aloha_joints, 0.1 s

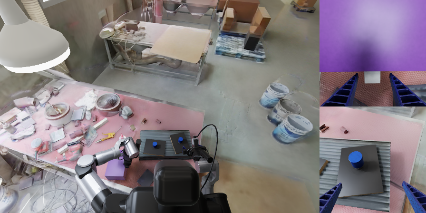R joints -11 -8 -7 -138 -15 87 -92, 439 -218 207, 80 14 -58, 15 -99 -2, 103. L joints -66 62 -68 -104 69 88 -58, 358 261 96, 2 26 -97, 100 -5 1, 56. Camera -73 43 1234, 66 -3 -75, -2 -100 2
[-1.149, 1.086, -1.190, -1.821, 1.212, 1.529, -1.009, 0.54, -0.184, -0.133, -0.119, -2.405, -0.269, 1.511, -1.612, 1.00]

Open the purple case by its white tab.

[-1.139, 1.082, -1.196, -1.812, 1.203, 1.519, -1.004, 0.53, -0.184, -0.133, -0.119, -2.405, -0.269, 1.511, -1.612, 1.00]
